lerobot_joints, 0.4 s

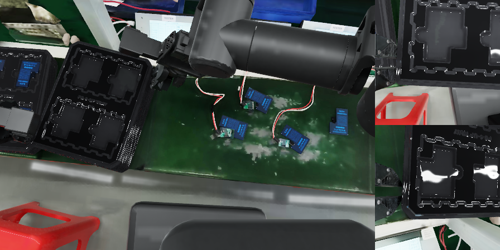R joints -83 -5 97 -80 -71 55 8, 441 158 106, 10 38 -92, 99 -15 4, 16. L joints -66 100 -93 -117 0 6 -57, 275 441 111, 0 -13 -99, -99 14 -2, 16. Camera 148 54 844, 23 2 -97, 8 -100 0
{"right_j1.pos": -82.8, "right_j2.pos": -5.3, "right_j3.pos": 97.1, "right_j4.pos": -79.8, "right_j5.pos": -70.9, "right_j6.pos": 55.4, "right_j7.pos": 7.6, "right_grip.pos": 15, "left_j1.pos": -66.2, "left_j2.pos": 100.4, "left_j3.pos": -93.0, "left_j4.pos": -117.4, "left_j5.pos": 0.1, "left_j6.pos": 6.1, "left_j7.pos": -57.5, "left_grip.pos": 15}

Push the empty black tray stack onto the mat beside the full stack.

{"right_j1.pos": -81.5, "right_j2.pos": -6.0, "right_j3.pos": 95.8, "right_j4.pos": -82.9, "right_j5.pos": -73.1, "right_j6.pos": 57.4, "right_j7.pos": 2.6, "right_grip.pos": 52, "left_j1.pos": -67.4, "left_j2.pos": 102.6, "left_j3.pos": -90.7, "left_j4.pos": -117.5, "left_j5.pos": 1.2, "left_j6.pos": 3.8, "left_j7.pos": -60.8, "left_grip.pos": 53}
